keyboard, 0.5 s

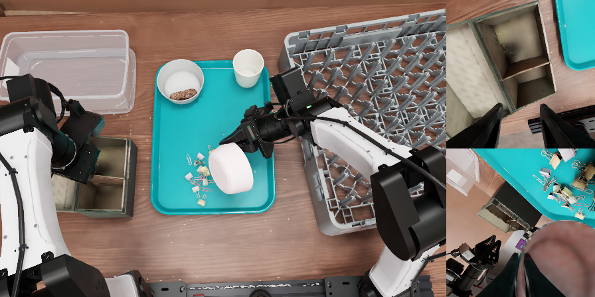R -2 769 255, -88 44 -19, 43 56 -71, 8. L -287 717 187, 0 100 0, 95 0 -30, 41. Camera 906, -1 95 30, 100 1 0

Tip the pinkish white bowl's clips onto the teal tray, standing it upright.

R> a19 w1 i14 q1 l16 x8 L> x1
